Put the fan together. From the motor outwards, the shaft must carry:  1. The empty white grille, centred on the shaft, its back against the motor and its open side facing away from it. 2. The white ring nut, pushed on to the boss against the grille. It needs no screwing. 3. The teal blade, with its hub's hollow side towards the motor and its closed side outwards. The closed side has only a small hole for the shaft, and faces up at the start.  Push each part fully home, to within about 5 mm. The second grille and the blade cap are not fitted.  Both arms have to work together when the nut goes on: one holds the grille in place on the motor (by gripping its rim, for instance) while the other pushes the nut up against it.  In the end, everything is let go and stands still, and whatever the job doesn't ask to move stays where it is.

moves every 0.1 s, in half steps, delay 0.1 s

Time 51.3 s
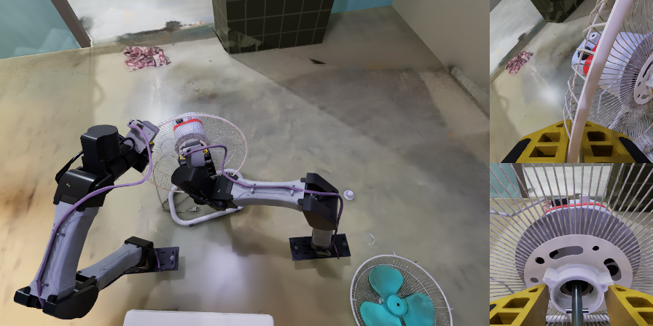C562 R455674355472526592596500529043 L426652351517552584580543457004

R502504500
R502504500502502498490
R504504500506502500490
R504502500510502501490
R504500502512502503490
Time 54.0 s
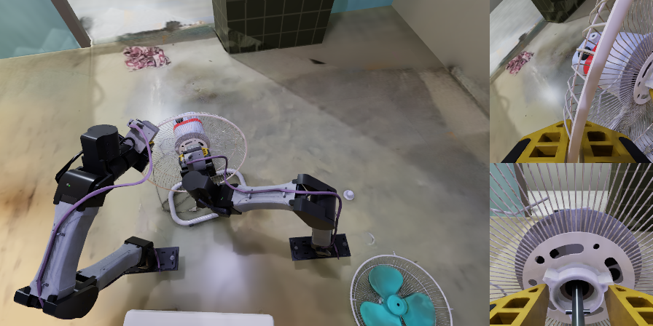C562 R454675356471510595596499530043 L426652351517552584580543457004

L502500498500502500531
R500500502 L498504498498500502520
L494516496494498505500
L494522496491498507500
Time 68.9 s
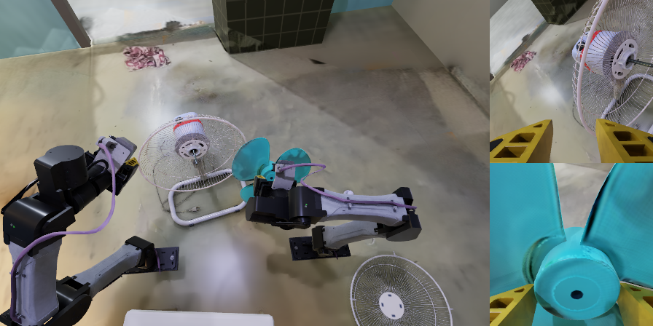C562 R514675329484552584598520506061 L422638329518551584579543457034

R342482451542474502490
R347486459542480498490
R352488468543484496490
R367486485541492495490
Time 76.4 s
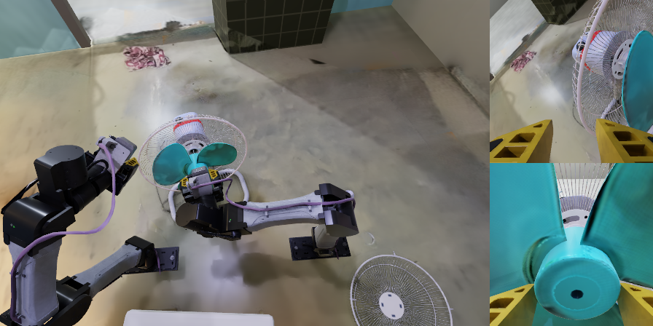C562 R461671333471518594595500530061 L422638329518551584579543457034

R502504502
R502504502
R502504502
R502504502
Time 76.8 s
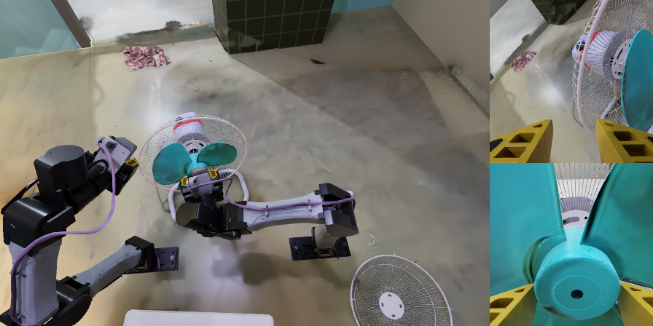C562 R461670333471518594595500530061 L422638329518551584579543457034

R502504500
hold
hold
hold
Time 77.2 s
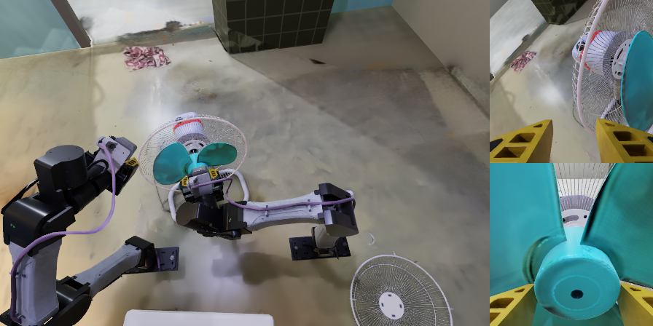C562 R462671333471518594595499530061 L422638329518551584579543457034

hold
R500500502
R500500504
R498500504
R498500506
R498500506
R497502508
R495502508
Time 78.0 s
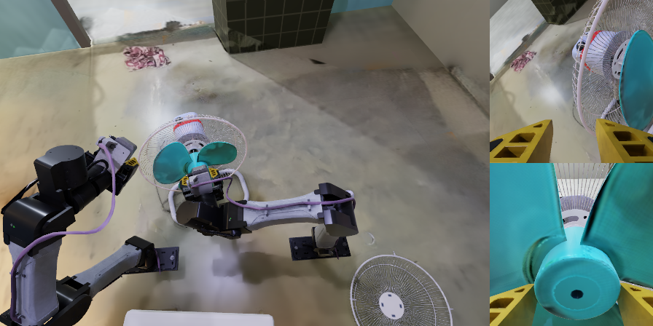C562 R461671334471518594596500530061 L422638329518551584579543457034

R495502508
R496504506
R496504506
R495504508
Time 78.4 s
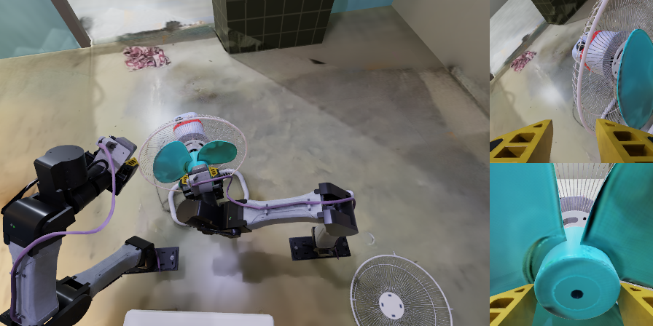C562 R461671335471518594596499530061 L422638329518551584579543457034

R493504509
R493504509
R495504510
R495504508
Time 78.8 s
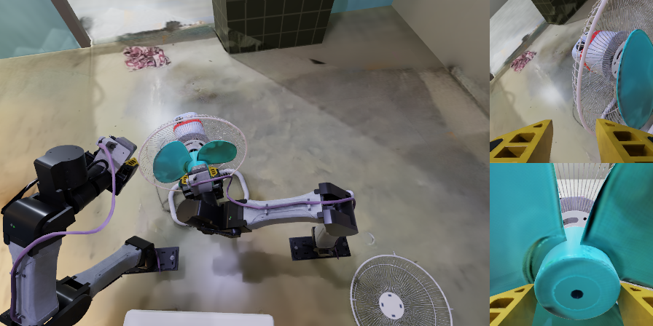C562 R461671335471518594595499530061 L422638329518551584579543457034

R495506508
R495506508
R496506506
R496506502
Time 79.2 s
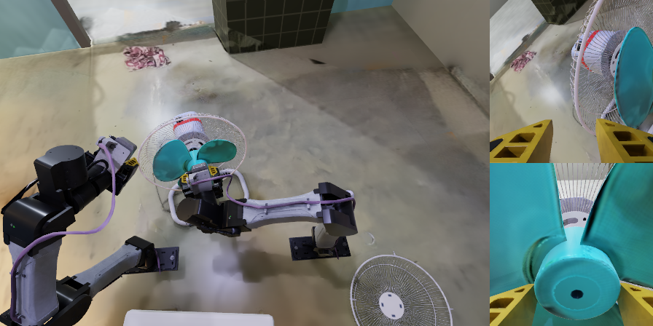C562 R461670336471517594596501529061 L422638329518551584579543457034

R498508500
R498508500
R498508500
R498508500
R498506500
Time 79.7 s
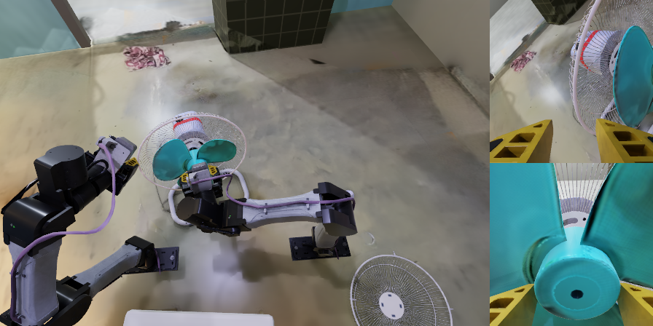C562 R461671336471518594596501529061 L422638329518551584579543457034

hold
R503494492
R503494492
R505494492
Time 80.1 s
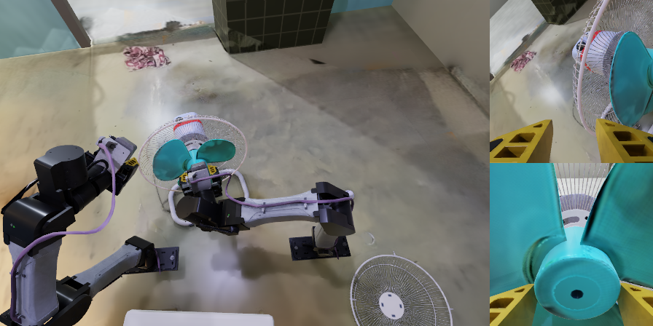C562 R460672337471518594596500529061 L422638329518551584579543457034

R504494500
R501496506
R499496512
R497498516
R494500524
R491500531
R492500525
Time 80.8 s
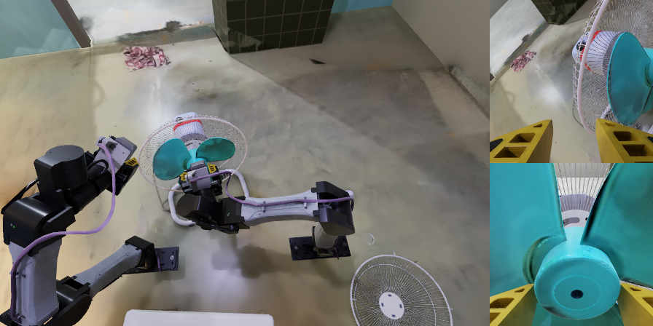C562 R460672339471519594595498530061 L422638329518551584579543457034

R492500523
R492500521
R492500523
R492500523
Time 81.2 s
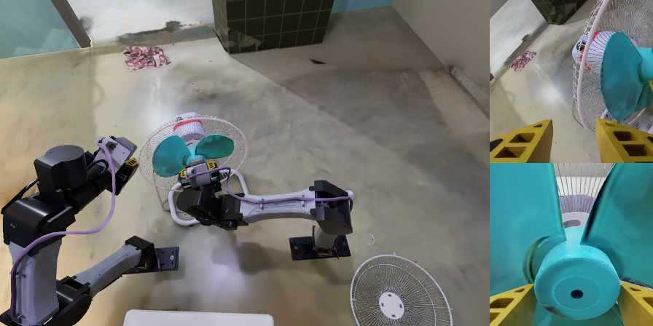C562 R459673341471519594595498530061 L422638329518551584579543457034

R492500523
R492500521
R492500521
R495498518
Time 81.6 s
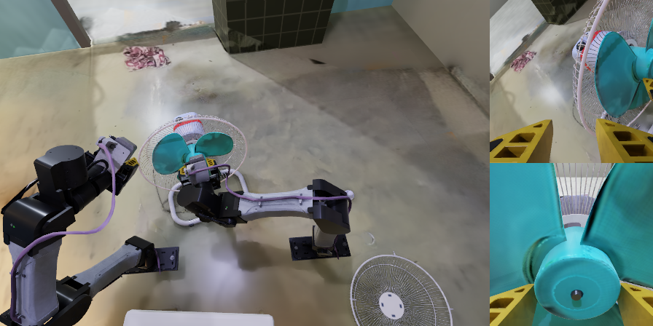C562 R458674344470519594595499530061 L422638329518551584579543457034

R495498514
R497498512
R497498510
R497498512
R497498512
R497498510
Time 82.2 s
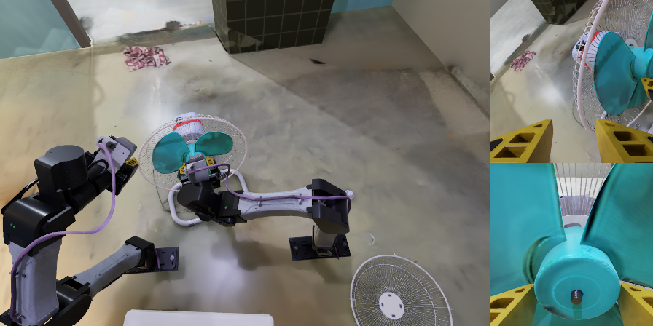C562 R458674344470519594595499530061 L422638329518551584579543457034

R497498508
R498498506
R500498504
hold
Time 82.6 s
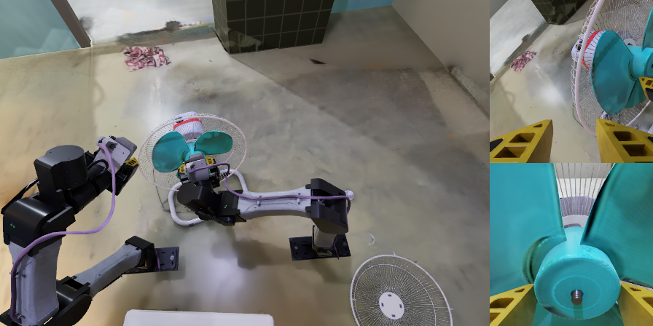C562 R458673345471518594595500530061 L422638329518551584579543457034

hold
hold
hold
R500500500500500498519
R500500500500500498519
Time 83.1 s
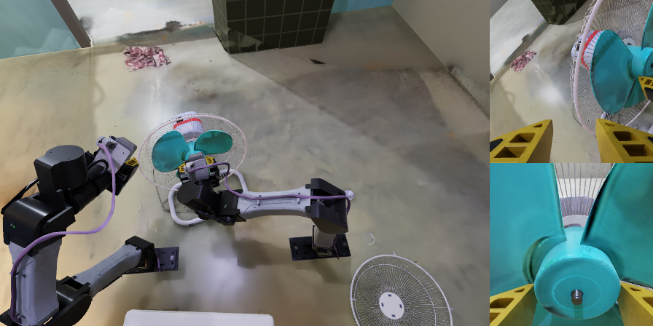C562 R458673345471518594595500530063 L422638329518551584579543457034

R500500500500500498514
R499494492
R497494492
R497494492
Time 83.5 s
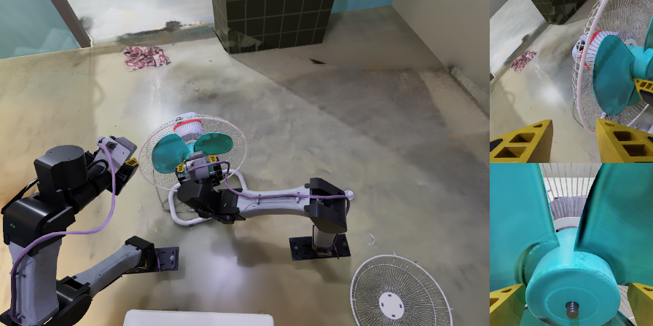C562 R458674347472519594596499529079 L422638329518551584579543457034

R502492478
R507490468
R517484443
R526478430
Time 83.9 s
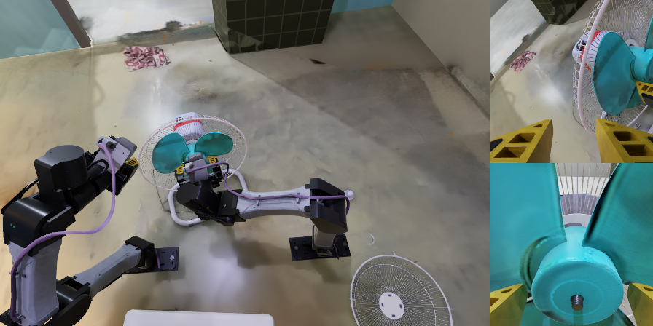C562 R457675344471520594595497531079 L422638329518551584579543457034

R531474442501504506500
R536468453501506510500
R539468463501508510500
R537472463501508508500
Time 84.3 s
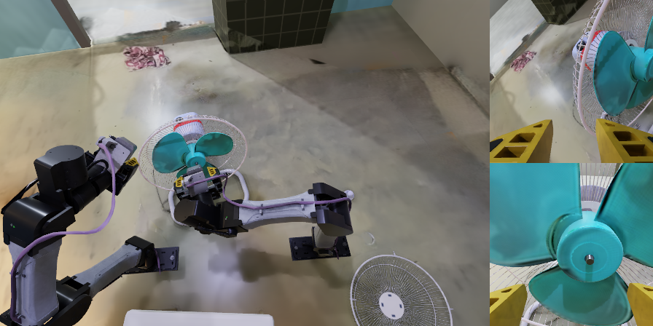C562 R458674335469520593594496533079 L422638329518551584579543457034

R531472462501506508500
R528472472501506508500
R530472480503508508500
R529470484503508508500
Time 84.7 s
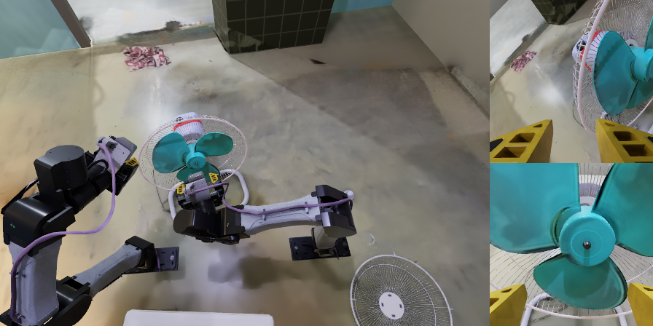C562 R460674329469521593594495533079 L422638329518551584579543457034

R528470482503506510500
R526468480501506510500
R526468480501506510500
R525470484503506508500
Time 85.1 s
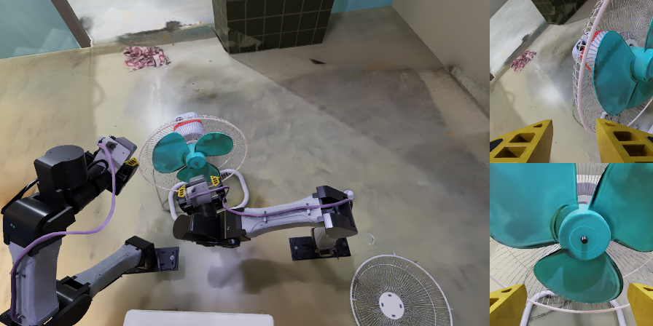C562 R461673327469521593595496532079 L422638329518551584579543457034

R525476490503506508500
R522480496503506506500
R522478498503506506500
R520478498503504508500
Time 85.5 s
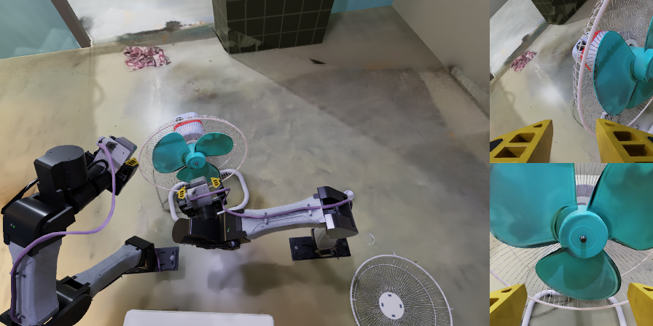C562 R462672325470521593595496532079 L422638329518551584579543457034

R518478498503504508500
R516480497503504508500
R512490499
R506502500
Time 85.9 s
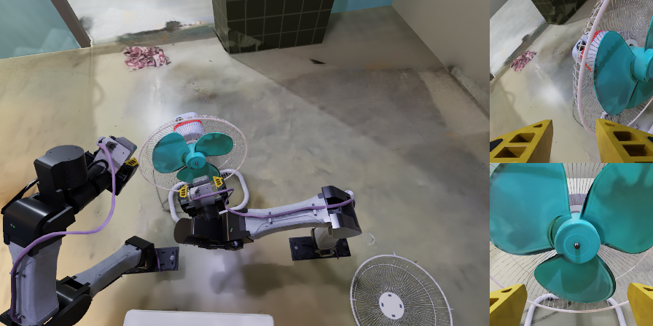C562 R464669325470518594595499530079 L422638329518551584579543457034

R502508500
R500508500
R498506500
R498504500
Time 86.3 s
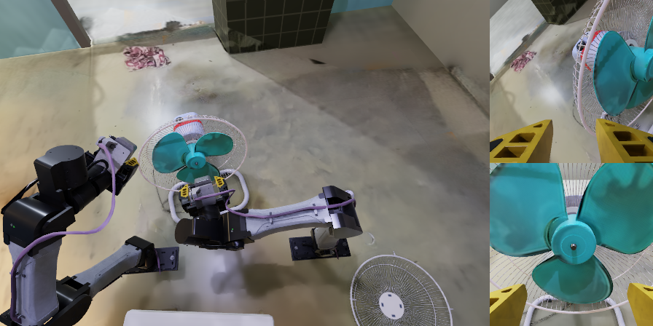C562 R465669325471518594596499529079 L422638329518551584579543457034

hold
hold
hold
hold
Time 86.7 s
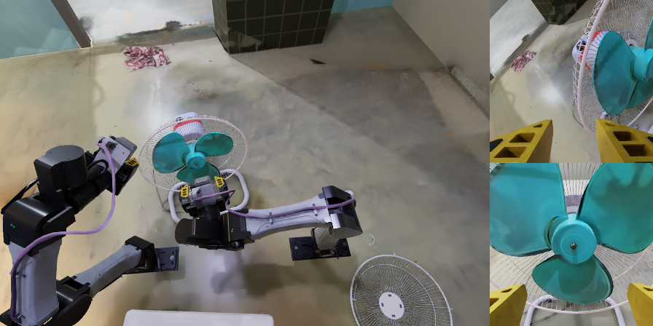C562 R465669325471517594596500529079 L422638329518551584579543457034

hold
hold
hold
hold
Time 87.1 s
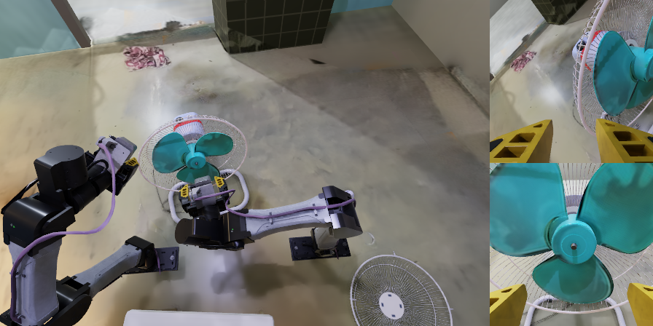C562 R464669325471517594596500529079 L422638329518551584579543457034

hold
hold
hold
hold
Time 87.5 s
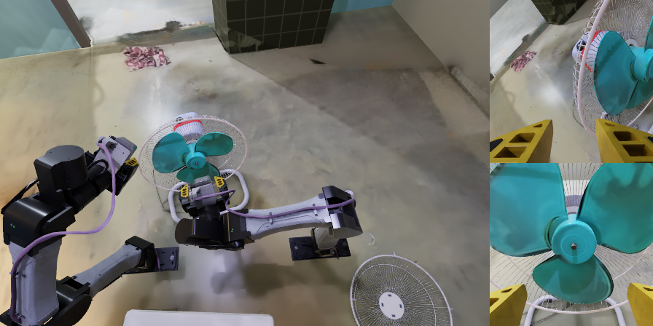C562 R464669325471517594596500529079 L422638329518551584579543457034

hold
hold
hold
hold
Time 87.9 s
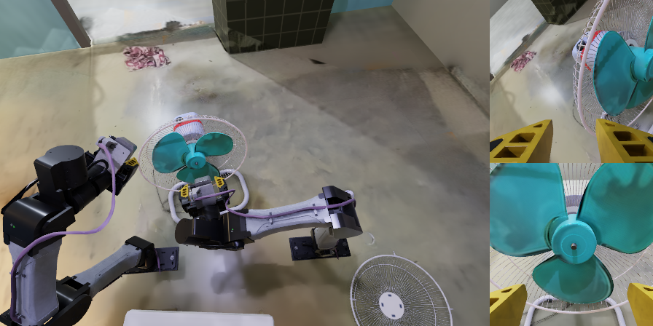C562 R464669325471517594596500529079 L422638329518551584579543457034

done
